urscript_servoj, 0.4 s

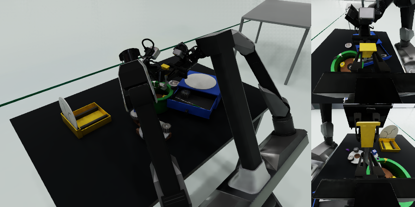R joints 27 105 -94 10 61 -47, 392 -12 213, -9 98 -15, 100 9 0, 10. L joints -33 99 -93 9 -48 38, 390 3 257, 6 -97 -23, -100 -6 1, 24. Camera -218 593 694, 61 -53 -59, -66 -75 0
servoj([0.4719, 1.8291, -1.6404, 0.1734, 1.0685, -0.8194]) # right
rq_move(228) # right
servoj([-0.5812, 1.7320, -1.6264, 0.1511, -0.8334, 0.6569]) # left
rq_move(189) # left

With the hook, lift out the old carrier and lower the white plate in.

servoj([0.4713, 1.8286, -1.6420, 0.1755, 1.0692, -0.8194]) # right
rq_move(163) # right
servoj([-0.5785, 1.7335, -1.6280, 0.1421, -0.8387, 0.6577]) # left
rq_move(255) # left
